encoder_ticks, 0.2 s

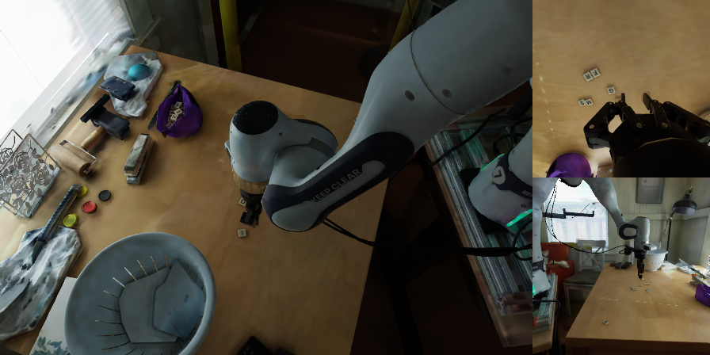R joints 26 33 -26 -121 27 149 4, 575 -18 46, 1 0 -100, 41 91 0, 45. Camera 586 342 821, -4 -50 -86, -100 10 0
2340,2426,1749,673,2358,3748,2098,45

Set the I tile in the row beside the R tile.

2288,2487,1820,767,2303,3731,1899,46
